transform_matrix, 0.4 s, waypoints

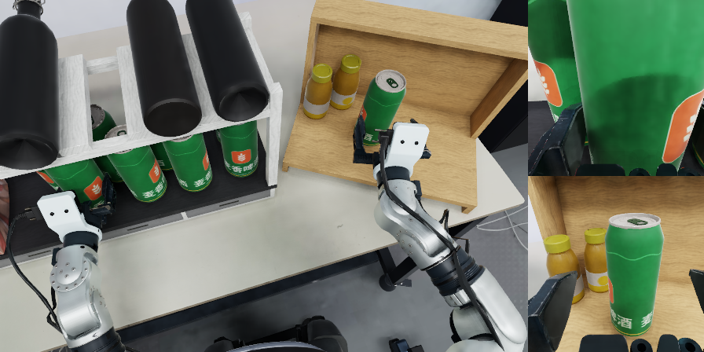R 420 -265 182, 97 -24 -3, -24 -97 -2, 84. L 413 264 131, 99 5 -9, 6 -100 3, 66. Camera 64 9 681, 49 -8 -87, -16 -99 0
right matrix: 0.025 -0.242 0.970 0.420 -0.030 -0.970 -0.241 -0.265 0.999 -0.023 -0.031 0.182; gripper: 0.084
left matrix: 0.086 0.056 0.995 0.413 0.031 -0.998 0.054 0.264 0.996 0.026 -0.087 0.131; gripper: 0.066

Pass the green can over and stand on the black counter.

right matrix: 0.076 -0.255 0.964 0.473 -0.003 -0.967 -0.256 -0.287 0.997 0.017 -0.075 0.167; gripper: 0.086
left matrix: 0.043 0.048 0.998 0.415 -0.001 -0.999 0.048 0.262 0.999 -0.003 -0.043 0.136; gripper: 0.052
